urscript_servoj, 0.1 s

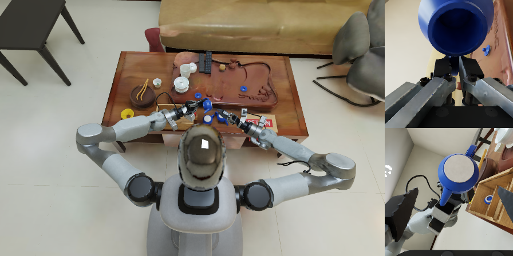R joints -137 -15 77 111 140 -5 -44, 469 -100 197, 47 88 9, 36 -9 -93, 85. L joints 153 37 -98 -104 3 -14 -28, 539 -32 192, 47 -88 8, -14 -17 -97, 9. Camera -157 22 1176, 47 1 -88, 4 -100 1
servoj([-2.3988, -0.2703, 1.3396, 1.9417, 2.4414, -0.0875, -0.7618]) # right
rq_move(20) # right
servoj([2.6732, 0.6509, -1.7025, -1.8065, 0.0481, -0.2418, -0.4877]) # left
rq_move(230) # left

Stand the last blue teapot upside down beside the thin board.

servoj([2.6777, 0.6568, -1.7050, -1.8057, 0.0442, -0.2361, -0.4940]) # left
rq_move(255) # left
